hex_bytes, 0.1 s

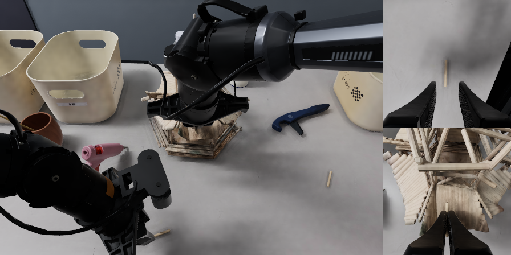R 11 335 352, -3 89 46, 100 -1 8, 3. L -74 412 177, 35 92 14, 36 0 -93, 27. Camera 463, 1 71 71, 100 -1 0

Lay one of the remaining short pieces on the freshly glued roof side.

8008008007FD7F47FFFFF800800800800800800BD7
